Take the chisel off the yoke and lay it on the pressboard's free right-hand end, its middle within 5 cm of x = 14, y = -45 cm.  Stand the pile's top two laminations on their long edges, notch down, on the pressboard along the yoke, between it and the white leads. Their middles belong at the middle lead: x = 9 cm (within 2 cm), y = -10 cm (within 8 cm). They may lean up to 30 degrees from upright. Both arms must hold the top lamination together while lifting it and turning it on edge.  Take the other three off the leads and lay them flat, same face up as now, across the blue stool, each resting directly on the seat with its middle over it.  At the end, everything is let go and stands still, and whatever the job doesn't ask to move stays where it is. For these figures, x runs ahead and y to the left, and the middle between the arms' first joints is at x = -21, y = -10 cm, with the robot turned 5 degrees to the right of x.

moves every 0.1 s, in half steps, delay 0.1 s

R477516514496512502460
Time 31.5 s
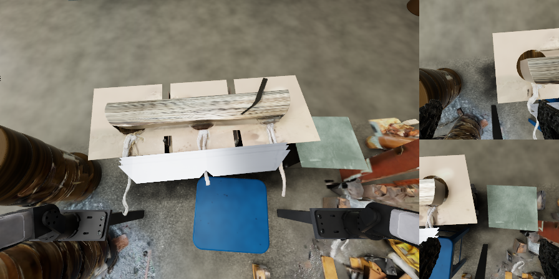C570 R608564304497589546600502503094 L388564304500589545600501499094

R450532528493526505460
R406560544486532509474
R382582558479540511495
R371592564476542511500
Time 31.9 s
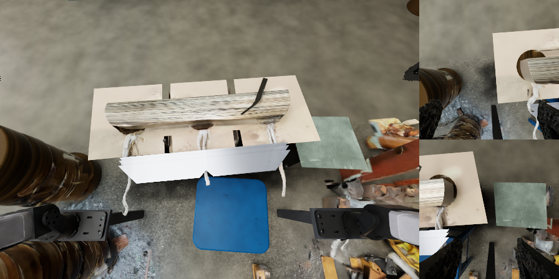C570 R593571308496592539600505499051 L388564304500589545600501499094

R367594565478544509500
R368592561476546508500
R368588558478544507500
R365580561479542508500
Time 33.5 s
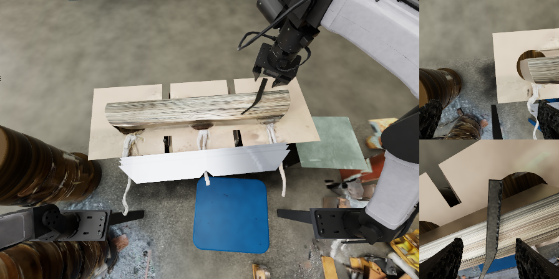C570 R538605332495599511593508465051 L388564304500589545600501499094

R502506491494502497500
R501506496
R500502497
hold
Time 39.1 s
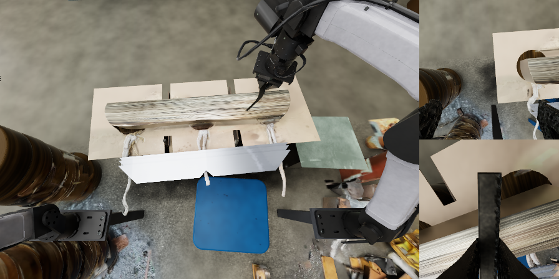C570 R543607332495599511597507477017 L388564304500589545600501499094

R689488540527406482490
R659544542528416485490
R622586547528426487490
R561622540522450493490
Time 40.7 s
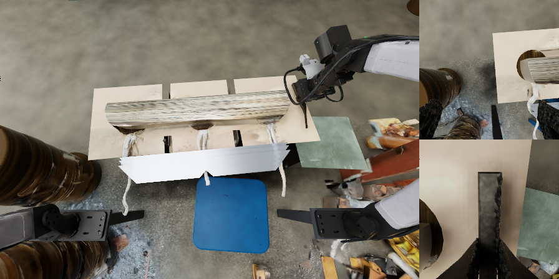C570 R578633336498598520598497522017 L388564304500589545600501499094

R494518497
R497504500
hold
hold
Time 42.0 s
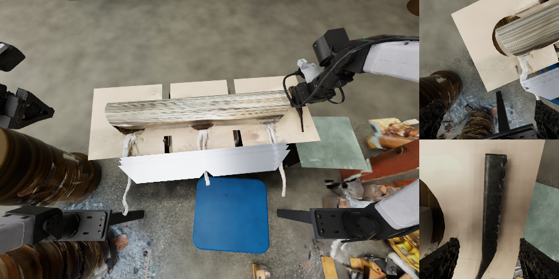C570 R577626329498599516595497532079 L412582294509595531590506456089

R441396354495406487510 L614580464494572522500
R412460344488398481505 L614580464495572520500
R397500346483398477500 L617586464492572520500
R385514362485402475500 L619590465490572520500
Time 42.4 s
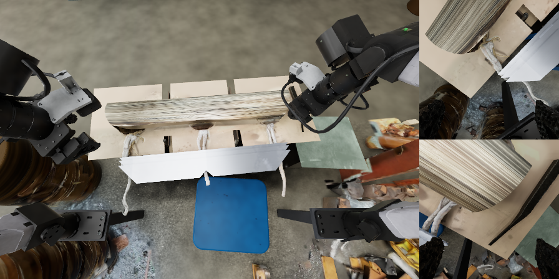C570 R560613309493599515566493575088 L432596285510598519562509422089

R384512375489406476500 L622592465490572520500
R383514385492408479500 L622596465491572516500
R379518395493410478500 L619598465492570515500
R392534420496424480500 L592604473495554512500
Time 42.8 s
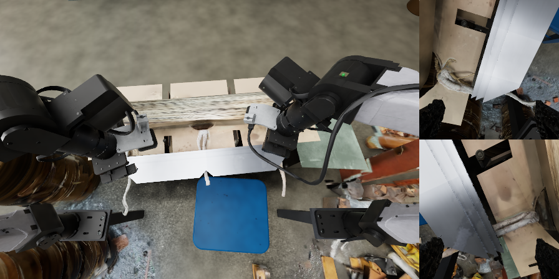C570 R536617288495600506518495598088 L452612277504600508527506404089

R405546441501438484500 L569608481496540507500
R456556468501464487500 L529592489497522506500
R485556492502484489500 L510576492497512506500
R502534510505496494500 L500544497497508503500
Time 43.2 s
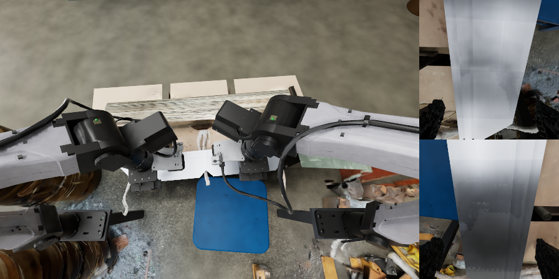C570 R524625278498600503490497599088 L459627274500600504512504401089

R510522509504498493500 L501524499499506501500
R513514506504500493500 L501510499
R513510506502500491500 L497508497
R514510505502500491500 L493508493499504504500
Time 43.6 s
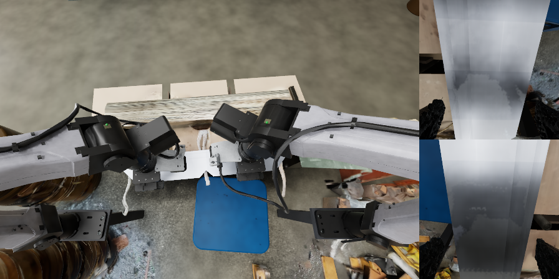C570 R523626279497600504489496599088 L460629274502600505511504401089

R517510505502502491500 L491508495497504506500
R516508504501500493500 L493508493497502506500
R513506501500500494500 L494506495
R508504500 L496502496
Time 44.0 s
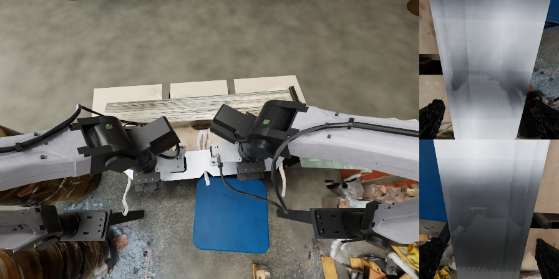C570 R524627279500600505489495599088 L460630274501600504510504401089

R507504498
R507502498
R507500498
R504500498
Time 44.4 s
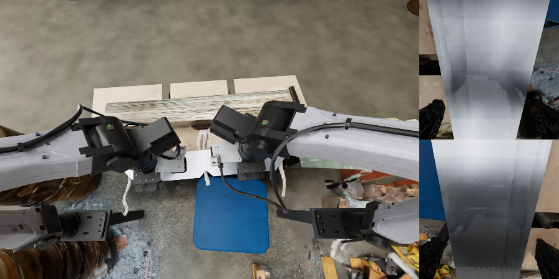C570 R524628279500600505489495599088 L460630274501600504510504401089

hold
hold
hold
hold
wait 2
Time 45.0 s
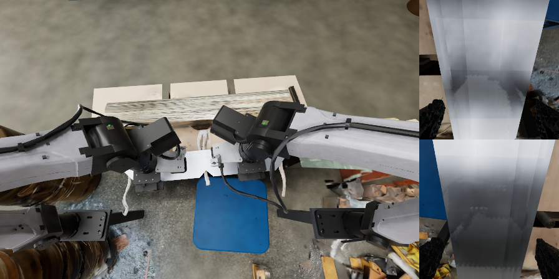C570 R525628279501600505489495599088 L460630274501600504510504401089

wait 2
R499506499 L500506500
R497512497 L499512501500500500500
R497512497 L501512501
R496516499 L503514503
R492516500 L507514507
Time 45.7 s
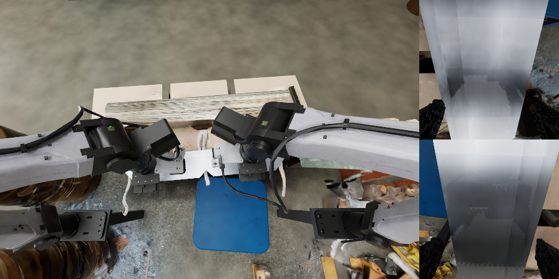C570 R526629279503600504489496599088 L459631273499600503510503401089

R490516502 L509516508
R486516503503500506500 L512516508
R486514503503500506500 L513514509504500496500
R486512503503500506500 L513512509504500496500
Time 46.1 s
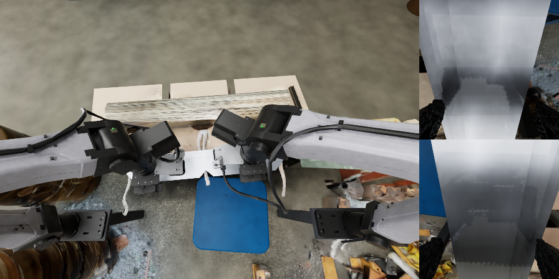C570 R527631278504600503489497599088 L458633273498600502510502400089

R486510503503500506500 L513510509504500496500
R486506503503500506500 L515508511503500494500
R486504503503500506500 L515506511503500494500
R486504503503500506500 L513506509503500494500
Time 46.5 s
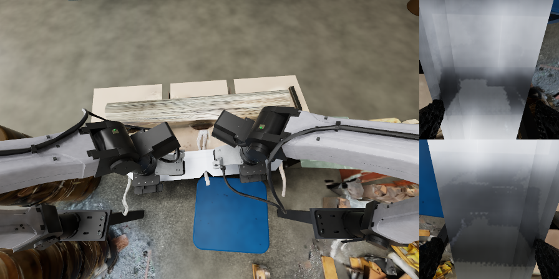C570 R527632278504600503489497599088 L458634273498600502509502400089

R486504503503500506500 L513506509503500494500
R487504502 L513506509503500494500
R490502502 L510506509
R494502500 L512506508
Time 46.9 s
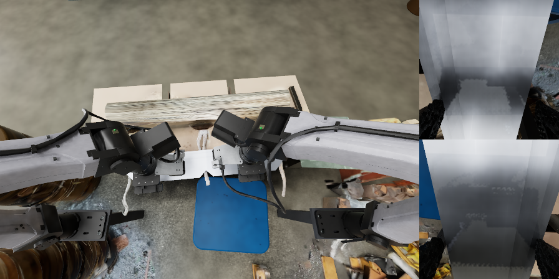C570 R526632279502600505489496599088 L458634273498600502509502400089

L510506507
L512504505
L510504507
R500504500 L510504507
R500506500 L510504507
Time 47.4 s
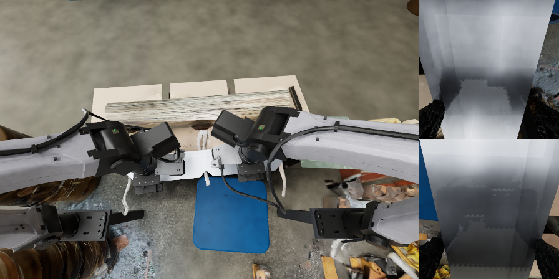C570 R525632279501600505489495599088 L458634273498600503509503400089

R500506500 L509504505
R500506500 L510504504
R501504499 L507504504
R501504499 L507504504
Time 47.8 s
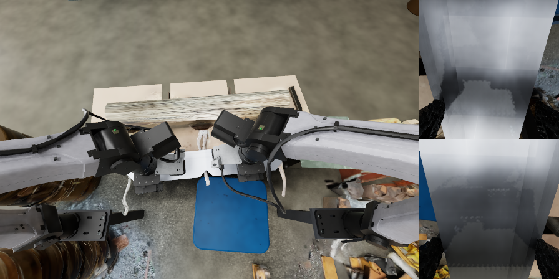C570 R525632279501600505489495599088 L458634273498600503509503400089

R501504499 L507504504
R501504499 L509504502
R501504499 L509504502
R501504499 L507504504
R501504499 L507504504
R501504499 L507504504
R501504499500502500460 L507504504503502497460
R501504499499502499460 L507504504503502497460
R503504494496502499475 L504502498499500499474
R507504490494502497487 L503502497499500499486
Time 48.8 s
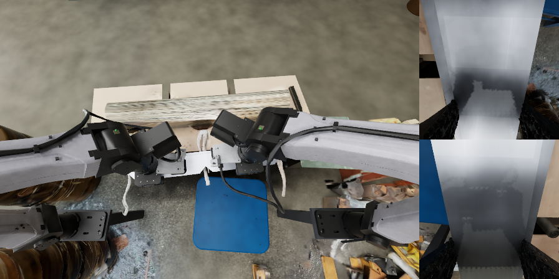C570 R525632281501600508489492599059 L459634274499600505509505401060

R507504490494500497487 L503502497499500499486
R507504490494500497487 L503500497499500499486
R510468495496502496490 L493466502500500503490
R516432501498502493490 L485432505502498507490
R504398534531502499490 L490396540534496507490
R489370568565502508490 L493366572567496507490
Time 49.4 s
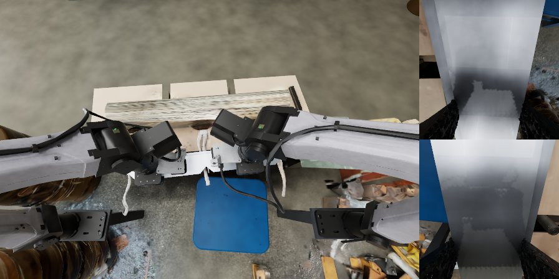C570 R525630281503600508489493599059 L459632275498600505509505401060

R482368597598502517490 L495368598601494505490
R475368607619500524490 L499372608622492503490
R477380609626500525490 L501386609629492501490
R474384609628498523490 L503394606630494500490
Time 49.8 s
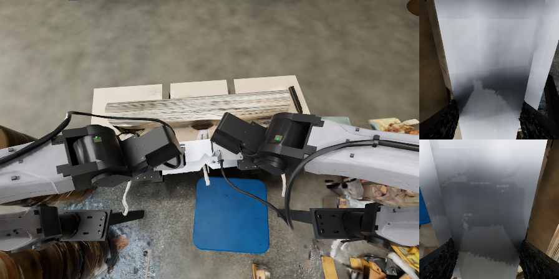C570 R525620291499587549491451587059 L459621285493588547507548412060

R474382603621498521490 L503394600625496500490
R476374595617496520490 L504386593620496499490
R481374580604496517490 L506386579607496498490
R483376566591496513490 L506386568596496498490
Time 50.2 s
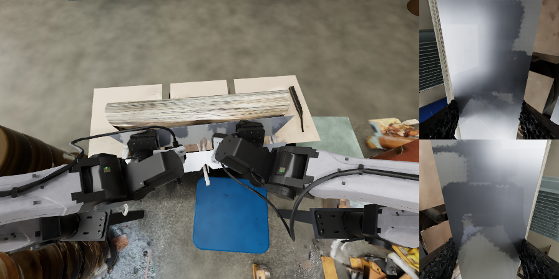C570 R524618303493553585494415553059 L458617297492555583504583445060

R485386552577498511490 L505392554581494498490
R485402543564498510490 L501402544569492498490
R483420536553498508490 L497416536558492499490
R484430529546498506490 L497426530551492498490
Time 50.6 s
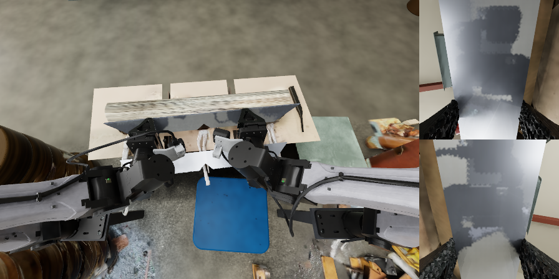C570 R523611309491525597496403524059 L457611303494528596502596472060

R487438526537498504490 L497432524542490498490
R490444523531496504490 L497438519537490501490
R489454517523496502490 L494448513528490502490
R488462513517494499490 L490462508521490503490
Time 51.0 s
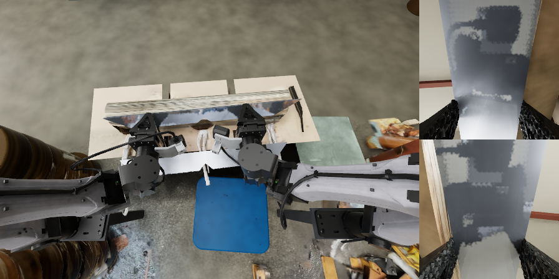C570 R524609312493511599497401511059 L458609306494513599500599487060

R486466509511494499490 L490464505514492502490
R488470508508494500490 L492468503509492502490
R489472506507494498490 L493470502506492503490
R490476505504494498490 L493474502506492503490
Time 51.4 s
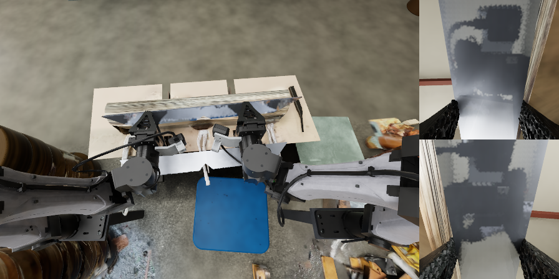C570 R523608312492508599498400508059 L457608306493509599499600491060

R490476505504496498490 L493476502504494501490
R490476505503496497490 L493476502504494501490
R490478505503496497490 L494480500504494501490
R492480503503496497490 L494482500503494500490
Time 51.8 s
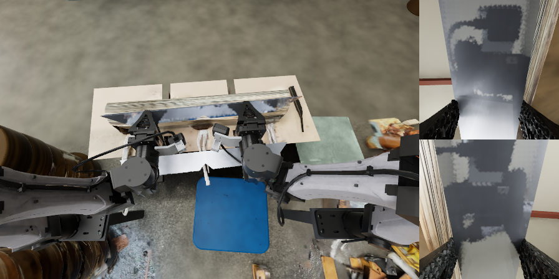C570 R523607313492507599498400507059 L457607306492508599499600492060

R490482502 L494484500503494500490
R492486500 L496486502
R494488500 L497490500
R496492499 L499494501
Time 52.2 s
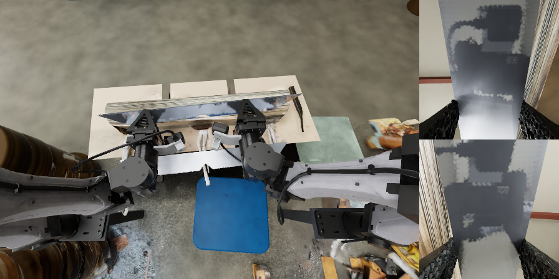C570 R522605313491506599498400506059 L457605306491507599499600493060

R499496499
hold
hold
hold
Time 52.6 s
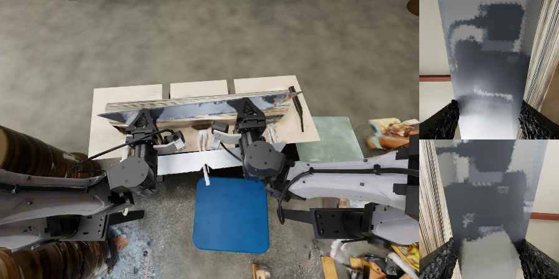C570 R522604313490506599498400506059 L456605306490507599499600493060

hold
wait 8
L503502500500502500523
L503502500500502500523
L503502500500502497518
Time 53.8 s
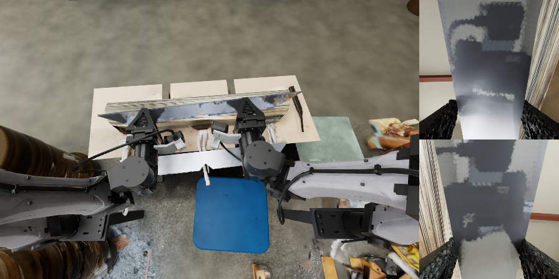C570 R522605313490507599495400506059 L456605306489507599496600492080

L503498500501500493500
R503498500 L503498500502500491500
R501496501 L503498500502500491500
L501512499490502493500
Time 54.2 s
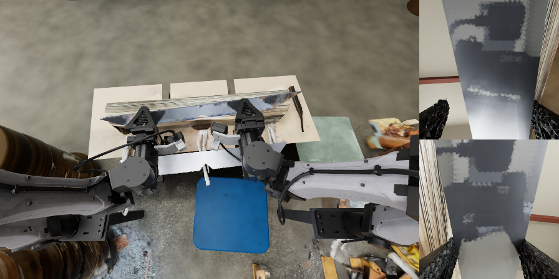C570 R522605313490507599494400506059 L456605306489507599495600492081

L501528496479504497500
R501496501500500506490 L502530489463506496500
R501494501502500507490 L505528483452508494500
R501494501500500508490 L510526474433512487500
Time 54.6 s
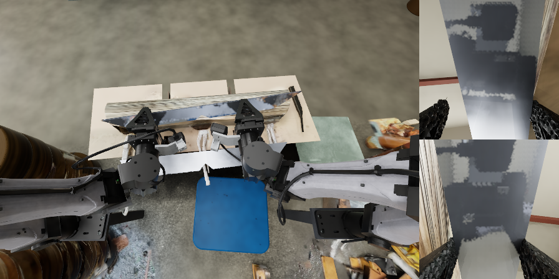C570 R522606313490507599493400507059 L458606306491518598498598482081

R501496501502500507490 L514530467416514485500
R501496501502500507490 L521528459394516479500
R501492501502500510490 L520532451374518477500
R501492501502500510490 L519534447364522476500
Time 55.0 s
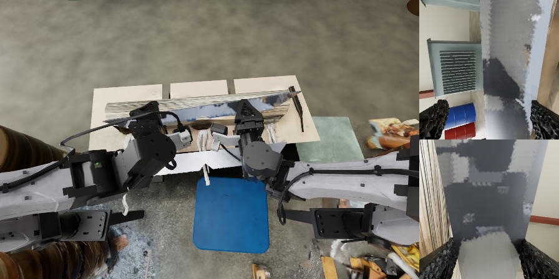C570 R522606313490508599491401507059 L466602307505551586509586449081

R500492500502500510490 L518534438362524477500
R500492500502500510490 L520540437363526478469
R500490500502500510490 L527548435362528479469
R500492500502500510490 L527550441373526482482
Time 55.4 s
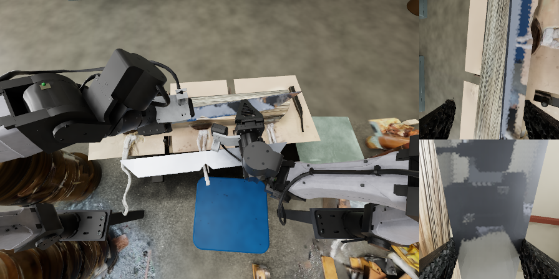C570 R522606313490508599492401507059 L472599310523585547516544412052

R500492500502500507490 L524540444384524481500
R500494500 L519530450410522486500
L514524461432516489500
L505520456452514494500
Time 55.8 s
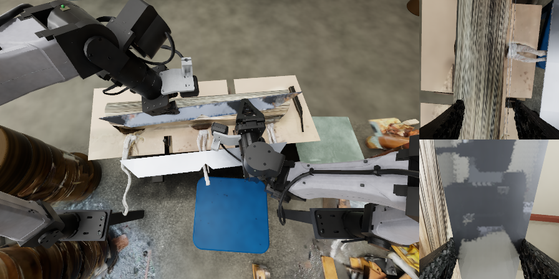C570 R522605313490507599496400506059 L477602313534593510513506401051

L499516453464510497500
L494514454473508500500
L493514461477506501500
L494512465480506501500
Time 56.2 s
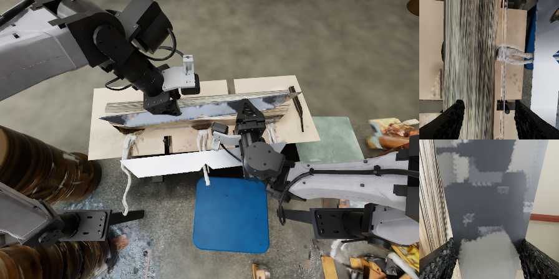C570 R522605313490507599496400506059 L478602311536593502511498401051

L494512468480506501500
L495512473483504501500
L495510482487502502500
L497508492493500502500
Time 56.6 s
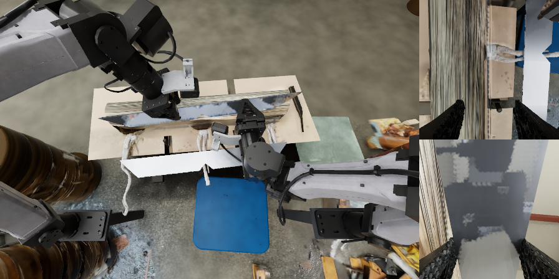C570 R522605313490507599496400506059 L477603307536593495508491401051

L497504497
hold
hold
hold
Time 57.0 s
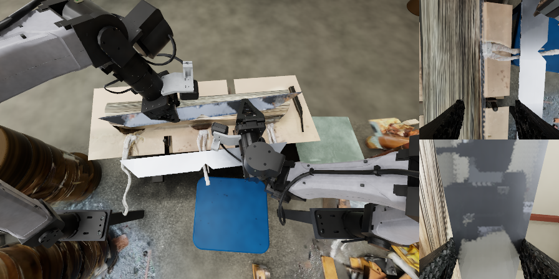C570 R522605313490507599496400506059 L477604307535593493509490401051

hold
L501500501503500500460
L501500501503500500460
L501500501503500500467
L501500501500500500488
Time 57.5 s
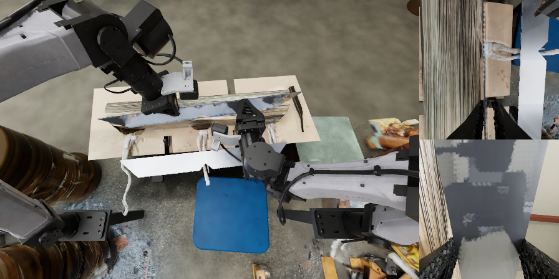C570 R522605313489507599496400506059 L476604307535594494509490401005

hold
hold
hold
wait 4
R501500501500502500518
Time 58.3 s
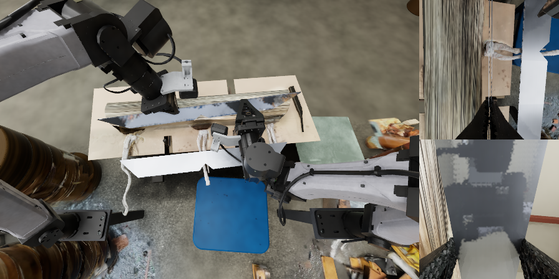C570 R522605313489507599495400506059 L476604307535593494510489401004

R501500501500502500518
R501500501500502500514
R501504501 L500496500
R499506501 L500496500
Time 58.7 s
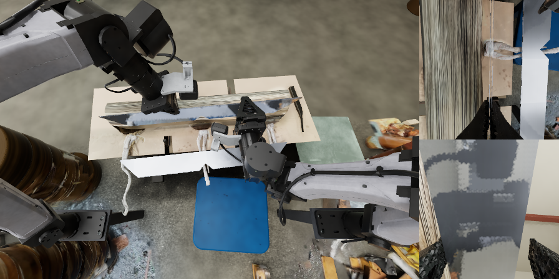C570 R522604313489506599497400506076 L476605307535593493507490401004

R499506501 L500496500
R510522471488502492500 L500496500
R521536441477504487500 L500496500
R529540421464504483500 L500496500
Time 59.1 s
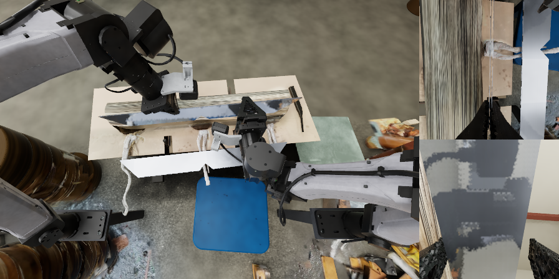C570 R523604311491509599498400509076 L476605307535593493507490401004

R534546409455502481500 L500496500
R542560424444502476500 L500496500
R545570438434502472500 L500496500
R544570437417502473500 L504502504516498501497
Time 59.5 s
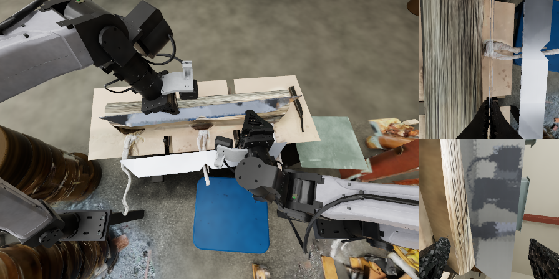C570 R524605300490529595497404528076 L476605307535593493509489401004

R545570424403500473500 L509508508528498502497
R546570414393498475500 L508528500540498504497
R551570406386498474500 L513536495548500503497
R555568407386498474500 L513544504547500499497
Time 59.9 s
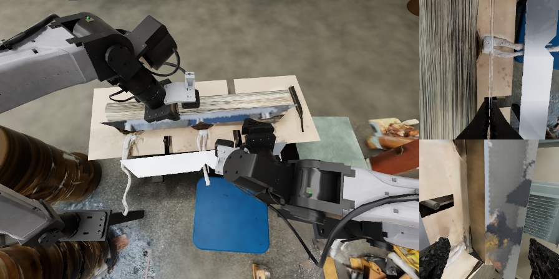C570 R525609292489565575494424565076 L476611303530596499508496400004

R551564406384496476500 L514550518539500495497
R542568419396496478500 L511552532531498493497
R535576429403494479500 L509550535524496495497
R530586446421494477500 L507538534520496493497
